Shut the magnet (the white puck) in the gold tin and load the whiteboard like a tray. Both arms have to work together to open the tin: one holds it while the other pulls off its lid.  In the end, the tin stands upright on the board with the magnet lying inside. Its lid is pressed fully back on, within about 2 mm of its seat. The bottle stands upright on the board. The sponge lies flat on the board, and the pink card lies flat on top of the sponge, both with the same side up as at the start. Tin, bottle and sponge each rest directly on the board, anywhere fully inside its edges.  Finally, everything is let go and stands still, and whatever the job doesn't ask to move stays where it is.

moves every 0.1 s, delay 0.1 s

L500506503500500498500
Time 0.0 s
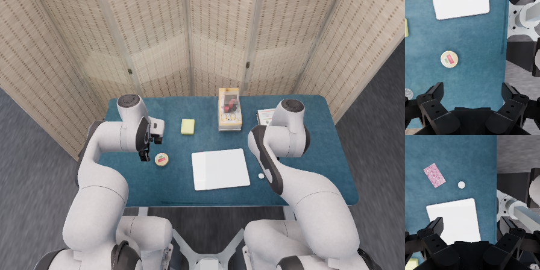C558 R564732367499600497496497400085e563644251 L439729372500600501498501400085e438644255

L499513506500500496500
L498528513500500492500
L498538518500500489500
L498549523500500485500
L498554525500500484500
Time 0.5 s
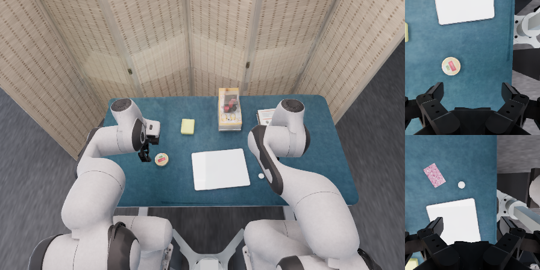C558 R564732367499600497496497400085e563644251 L438745379516599500499501400085e436641269

L497556527500499483500
L498555528500499483500
L498554529500500483500
L498554529500500483500
L498548526501500485500
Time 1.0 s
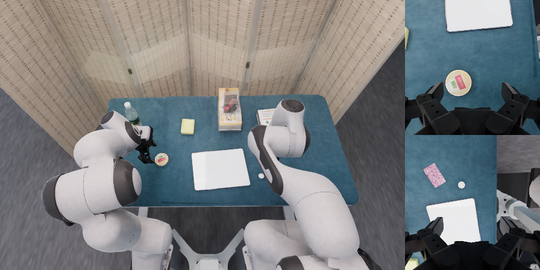C558 R564732367499600497496497400085e563644251 L436774391545589500501499400085e433639304

L498541523501500487500
L499526516500499491500
L499517511500500494500
L500506506
L501501502
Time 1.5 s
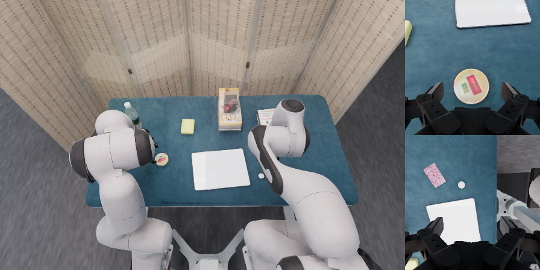C558 R564732367499600497496497400085e563644251 L435788398557582500501499400085e436647328

hold
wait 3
L503503500
L506507500
L509518501
L510526501
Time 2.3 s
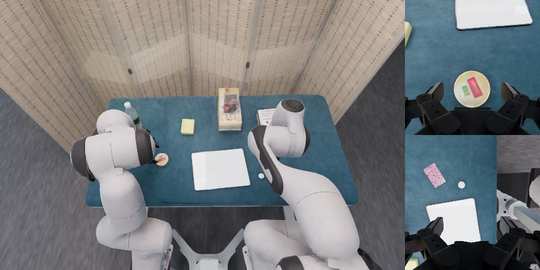C558 R564732367499600497496497400085e563644251 L438790398557582500501500400085e436649330

L507528502
L503525503
L499516502
L499511501
L499504502501500500470
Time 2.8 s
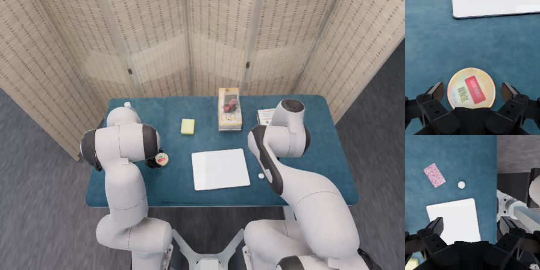C558 R564732367499600497496497400085e563644251 L440801398557582500501499400085e437653338

L500502502501500500470
L500501501500500500474
L500501500500500500483
L500501500500500500485
L500501500500500500485
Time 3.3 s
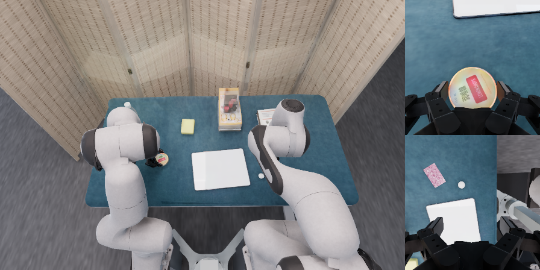C558 R564732367499600497496497400085e563644252 L440801398558582501501500400070e437653337

L500501500500500500485
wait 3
R499505503500500502500 L500495500
R498510506500500504500 L500489500
R496522513501499509500 L508476500
R494529517501499512500 L517467500
R492540523501499516500 L538474500
R490546528501499519500 L552487499
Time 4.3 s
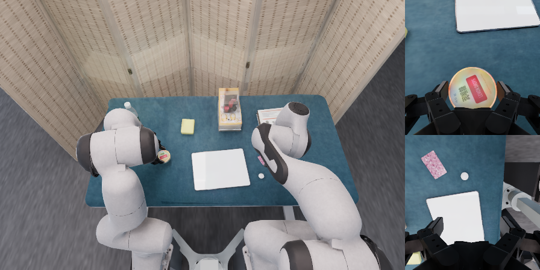C558 R562744373481598498497497400085e566641265 L447791399558581501501501400070e439649331

R490551532501499521500 L562498500
R490552532501499521500 L562498502
R489550534502499522500 L560497503
R489550534502499522500 L560498502
R491550533502499522500 L561499503
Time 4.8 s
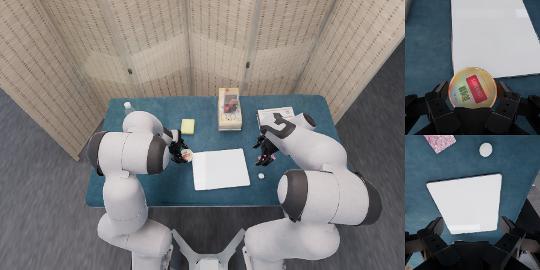C558 R556774390442581498500498400085e568642306 L484790399558582500500500400070e449648328

R490549533502499522500 L562499504
R492544529502500516500 L561499504
R494539524501500511500 L561499504
R494529516501499505500 L561499505
R497526511 L561500505
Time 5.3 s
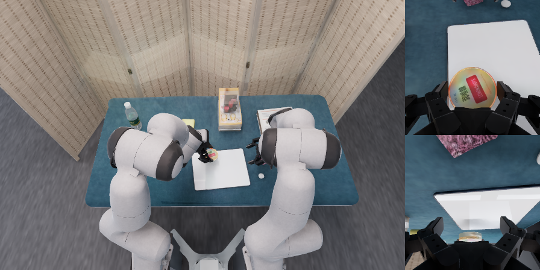C558 R552794401426567499501500400085e565655336 L514790400558582500500500400070e459651329

R500519505 L557500505
R499513503 L553501504
R500505502 L539506504
R500502501 L530511504
L512512503
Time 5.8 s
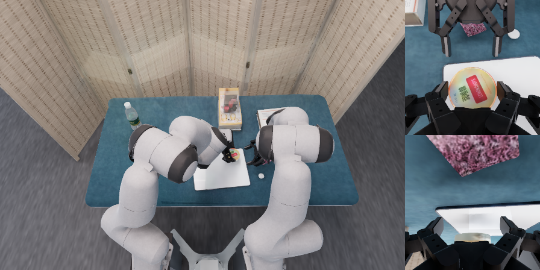C558 R552800402426567499501500400085e565660342 L539794401557582500501500400070e468657333

L504508503
L499502502
L500499502
L501498501
L501498501
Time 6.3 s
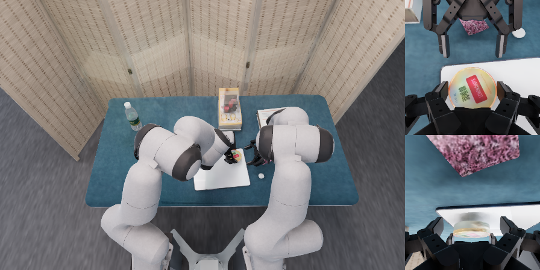C558 R552800402426567499501500400085e565660342 L539796401557582501501500400070e470659335

L500498501
L500498501
L500498501
L500498501
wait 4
R497500500
R493501501
R485503500
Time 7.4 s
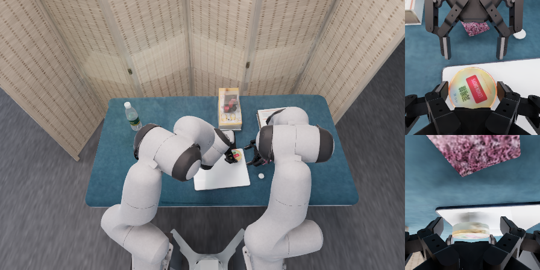C558 R551800402426567499501500400085e565660342 L539796402557582501501500400070e470659335

R481504500
R480505500
R482504501
R489503500
R493502499
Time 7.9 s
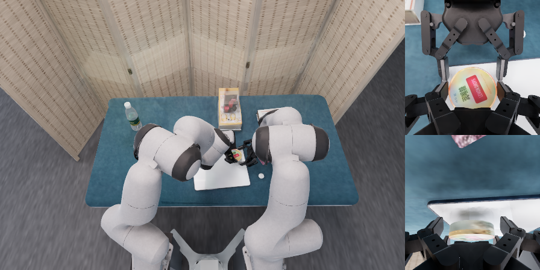C558 R542802402426567499502500400085e562660343 L539796402557582501501500400070e470659335

R498500500500501500470
R499499500500500500470
R500499500500500500473
R500499499500500500482
R500498500500500500486
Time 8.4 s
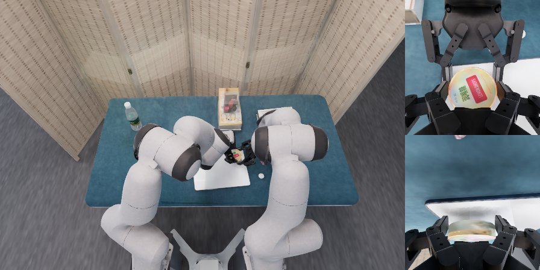C558 R541802402426567499501500400069e562660343 L539796402557582501501500400070e470659335

R500498500500500500486
R500498500500500500486 L500495500
L500491499
L500488499
R501502499 L501486499
R502505499 L502485500
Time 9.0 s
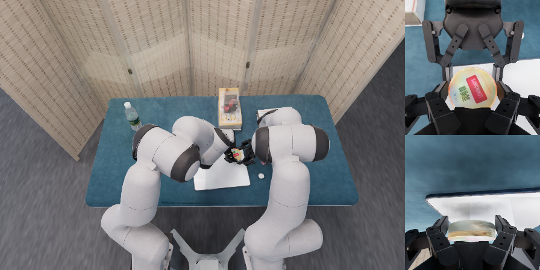C558 R541801402425566500501500400069e562660342 L539792402557582501501500400070e469657333

R502506499 L503483500
L499494499
R500499502 L498502499
L499502501
hold
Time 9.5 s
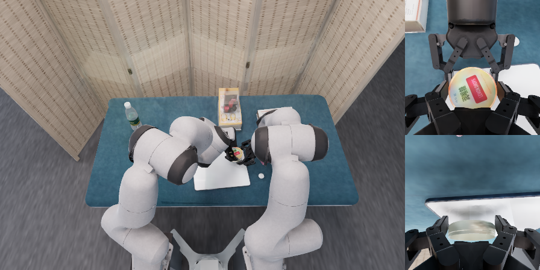C558 R541802402426567499501500400069e562660343 L539789401557582501501500400070e468655331

hold
hold
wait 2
R500501500500500495490 L499494500
R500502500500500491490 L498489500
R499502499499500489490 L485481499
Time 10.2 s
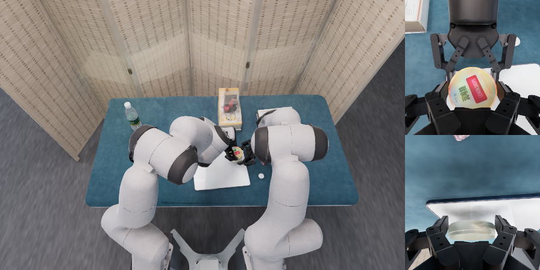C558 R542803402430571500501501400069e560659342 L539787402558582501501501400070e466654330

R499502499499500489490 L473479498
R503503499500500489490 L455480497
R502502499500500489490 L446481498
R501501499500500494516 L441483497
R501501499500499498516 L443483497
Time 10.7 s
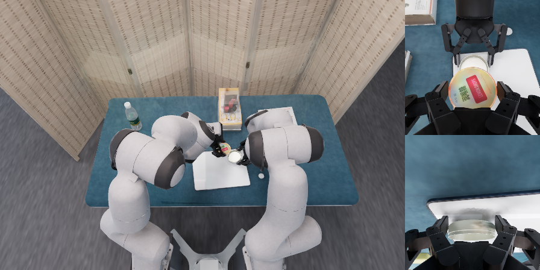C558 R541803402443582500501500400069e556656338 L517777402557582501501500400070e457647322

R503501500500500500516 L454486496
R502500501500500500508 L462489497
R502495500 L476492498
R505490500 L483495498
R514480496500500494500 L494497498
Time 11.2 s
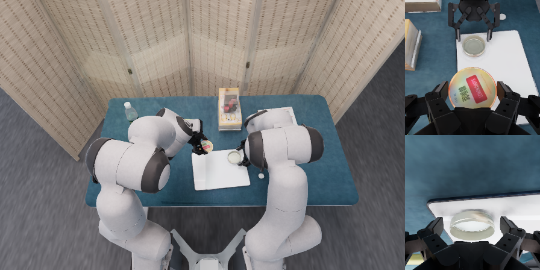C558 R543802402443582500501500400085e556654335 L499772402558582501501500400070e449642316

R520475491500500489500 L498499498
R529477476500500481492
R536484465499500476492
R541493456499500473474
R538495457500500473480
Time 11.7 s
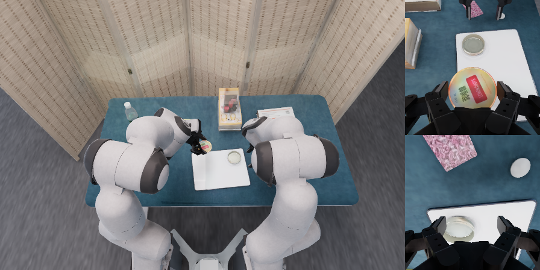C558 R559793390473596500501500400074e559645320 L498772401558582501501500400070e448642316

R532498463500500477472
R527498469500500482482
R520497482500500490491
R514497489501500496500
R504498496
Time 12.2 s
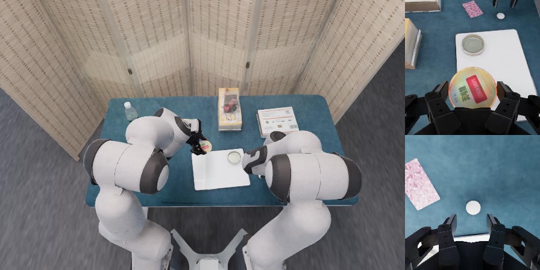C558 R572792376499600499501499400046e564640308 L498772401558582501501500400070e448642315

hold
hold
hold
hold
hold
hold
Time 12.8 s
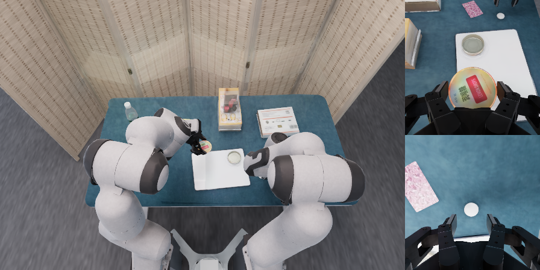C558 R572792376500600500501500400046e565640307 L498772401558582501501500400070e448642315

hold
R500504500
R501508500
R501517500
R501522501
R501523502
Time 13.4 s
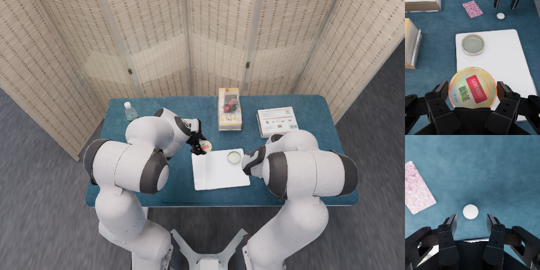C558 R572798375500600500501500400046e562641312 L498772401557582501501500400070e448642315

R502521502
R502513502
R501508501
R499503501500500500469
R500502500500500500469
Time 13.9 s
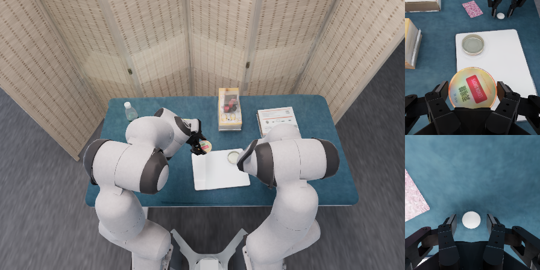C558 R572804375500600500501500400043e557645321 L498772401557582501501500400070e448642315

R501501500500500500472
R501500501500500500481
R501500500500500500488
R501500500500500500488
R500500500500500500488
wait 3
R500494500
R500487500
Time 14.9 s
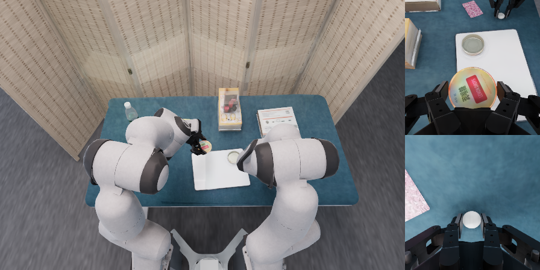C558 R573803376500600500501500400027e558644319 L498772401557582501501500400070e448642315

R492475505
R484468510
R467477523
R456490533
R449502540
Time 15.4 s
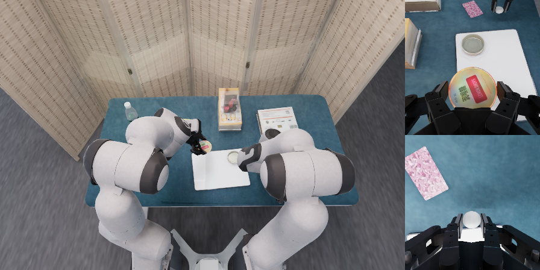C558 R560792385499600501501501400027e558642312 L498772401557582501501500400070e448642315

R449504540
R460502533
R467501527
R478502517
R484501512
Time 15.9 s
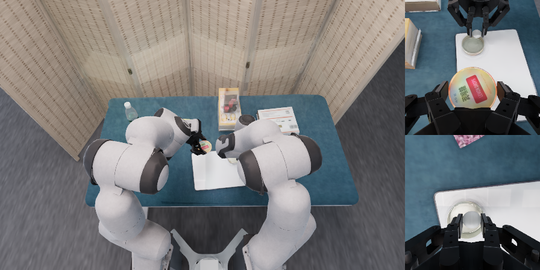C558 R539794401500600500501500400027e547647321 L498772401557582501501500400070e448642315

R494500504
hold
hold
hold
hold
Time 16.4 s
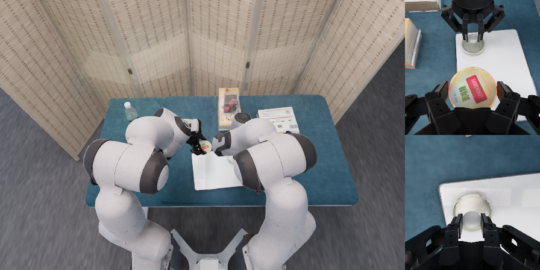C558 R538794402500600500501500400027e545648323 L498772401557582501501500400070e448642315

hold
R501503500
R501507499
R501514500
R500517501
R500515501
R500510502
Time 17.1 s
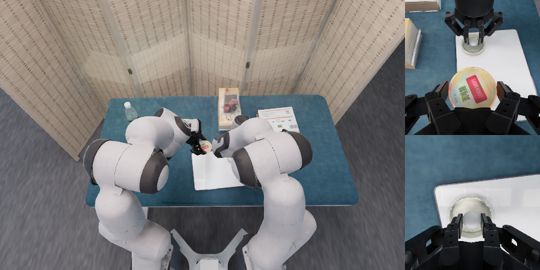C558 R538800401500600500500500400027e543650326 L498772401557582501501500400070e448642315

R500506502
R500506501
R499504501500500500514
R499502501500500500507
R500500502500500500507
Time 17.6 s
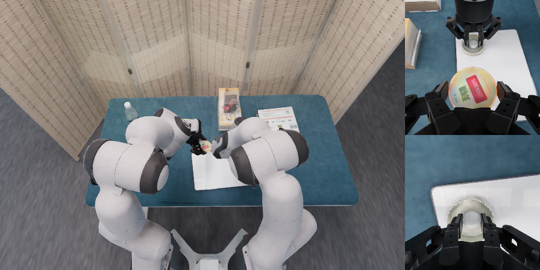C558 R538801401500600500500500400035e543652327 L498772401557582501501500400070e448642315

R500500501
R500495500
R500489500
R503478500
R506470499
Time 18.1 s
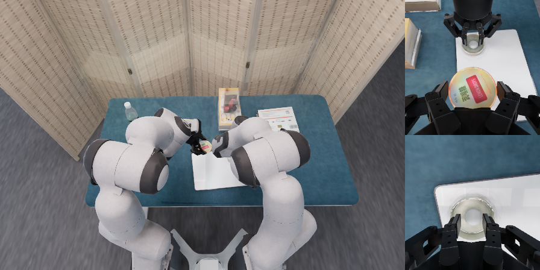C558 R538797402500600500500500400034e545650325 L498772401557582501501500400070e448642316

R526474499500494499500 L504504500
R543482499500488499500 L508508500
R558496499500485500519 L516518501
R557502500500483500519 L522524502
R552504501500483500530 L526528503
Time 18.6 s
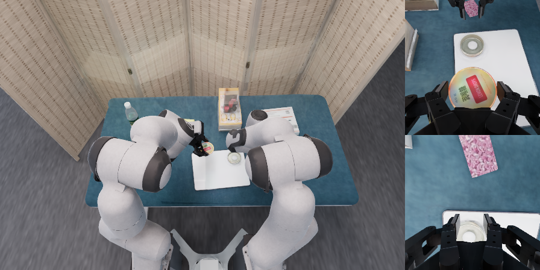C558 R563790402500600500525500403050e555645321 L505779400557582500501500400070e452645321

R549505502500484500521 L527528503
R541504502500487501517 L525526503
R534503502500490501508 L524526502
R520502501500493500505 L517518503
R513501501500496500500 L511512503
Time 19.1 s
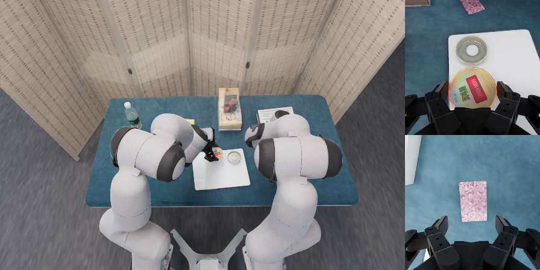C558 R581791402500600500543500410071e560646324 L516791401557582500501500400070e458651329

R505501501 L504504503
L502502501
hold
hold
hold
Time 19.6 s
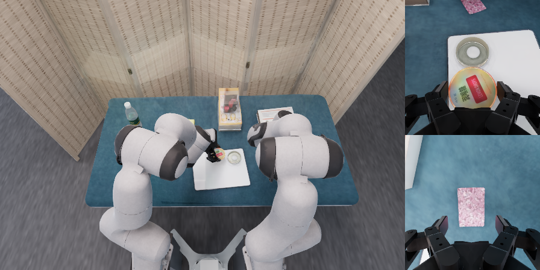C558 R582791403500600500544500410071e561647324 L517791401557582500501500400070e460652331

hold
hold
hold
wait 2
L505500500
L511500501
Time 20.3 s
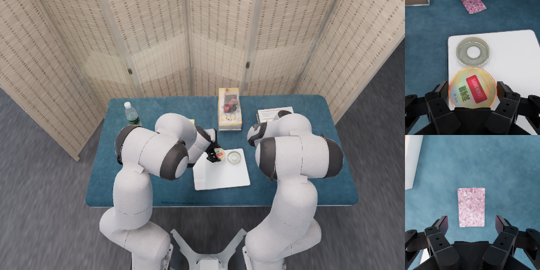C558 R582792403500600500544500410071e561647324 L517792401558582501501500400070e461653331

L524501501
L532502500
L537502500
L536501501
L527503502
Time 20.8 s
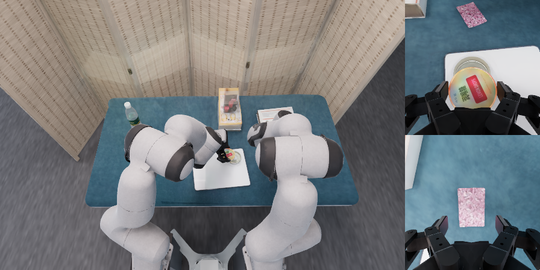C558 R582792403500600500544500410071e561647324 L534792401558582501501500400070e466656333

L519505501
L508509501
L504510501
L500510501
L500508500
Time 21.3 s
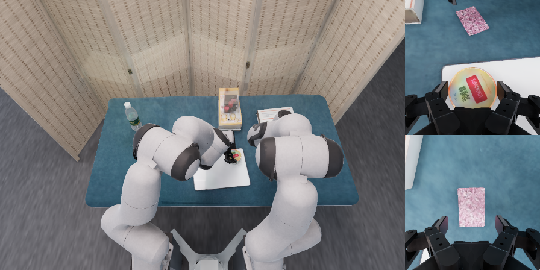C558 R582792403500600500544500410071e561647324 L539797401557582500501500400070e469659335

L500504501
L501503501
L500503501
L500505500
L499506500
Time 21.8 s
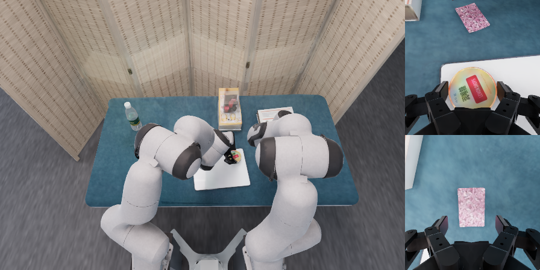C558 R582792403500600500544500410071e561647324 L539798401558582501501500400070e470661337

L499507500
L499508500
L499510500
L500507500
L500505500
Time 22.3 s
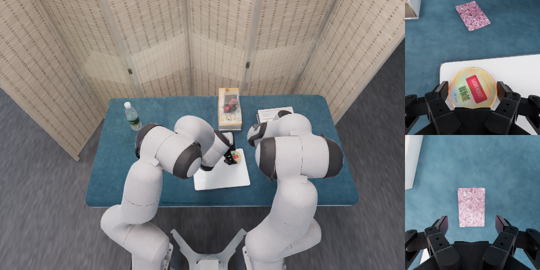C558 R582792403500600500544500410071e561647324 L539800402558582501501500400070e470661337

L500505500
L499505500
L499505500
L499505500
L499505500
L499505500
L499502500
L500498501
L500498500499500501515
L500498500499500501515
L500498500500500500515
L499498500500500500507
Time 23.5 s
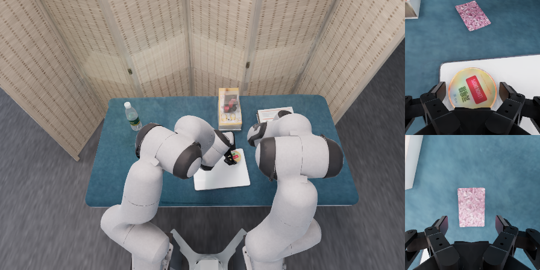C558 R582792403500600500544500410071e561647324 L539799402557582500501500400085e470661337

L499493500
L499487500
L494476503
L489470505
L474475517496489504500
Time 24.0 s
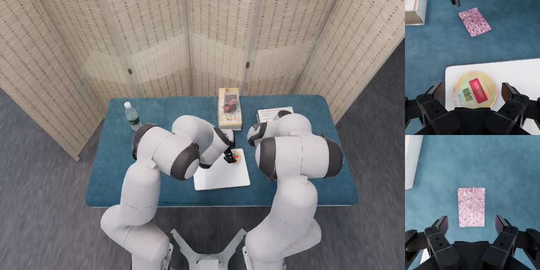C558 R582792403500600500544500410071e561647324 L537791404557582501501500400085e468658334

L462485526492478507500
L456496532491474510500
L457499532490473510500
L457499533491472511500
L456500533491472511500
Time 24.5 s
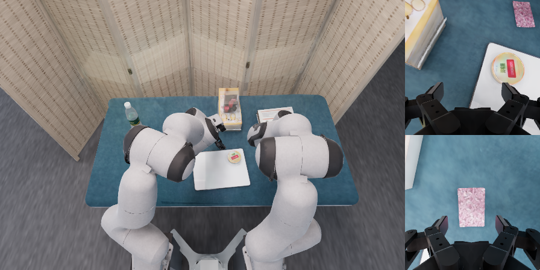C558 R582792403500600500544500410071e561647324 L515787420541591512550489414085e466655332

L456501534491472511500
L457501534490472510500
L457501534490473510500
L456500534490473510500
L457500533490473510500
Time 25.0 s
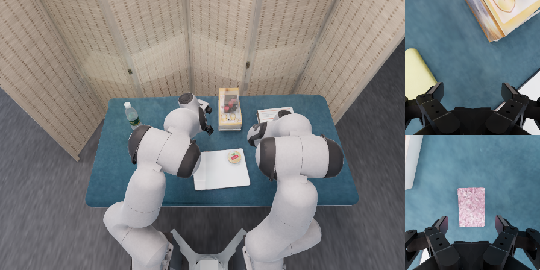C558 R582792403500600500544500410071e561647324 L491787438517598511588489454085e469660336

L458500533490473510500
L464500528492477509500
L471500524493482508500
L481500514495487505500
L486500511497492504500
